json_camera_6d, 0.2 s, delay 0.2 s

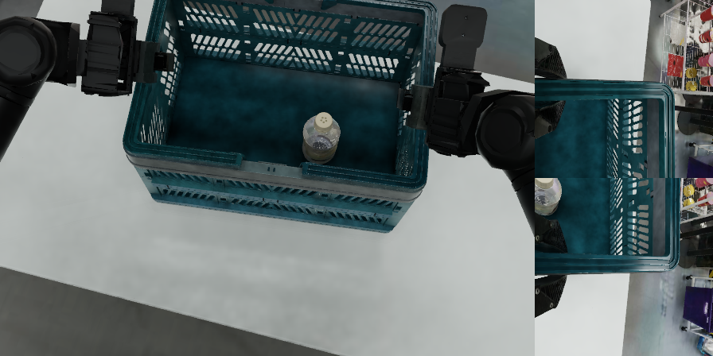R 237 -119 967, 8 -20 98, 99 13 -5, 20. L -181 -188 999, 6 -19 98, 99 13 -4, 19. Camera 1153, 0 -33 -94
{"right": {"position": [0.237, -0.119, 0.967], "rotation": [0.116, -0.971, -0.209, 0.990, 0.129, -0.053], "gripper": 0.020}, "left": {"position": [-0.181, -0.188, 0.999], "rotation": [0.123, -0.974, -0.192, 0.990, 0.133, -0.038], "gripper": 0.019}}

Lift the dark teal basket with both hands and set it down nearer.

{"right": {"position": [0.237, -0.132, 0.945], "rotation": [0.118, -0.967, -0.226, 0.990, 0.132, -0.048], "gripper": 0.000}, "left": {"position": [-0.179, -0.202, 0.976], "rotation": [0.114, -0.971, -0.212, 0.991, 0.127, -0.045], "gripper": 0.000}}
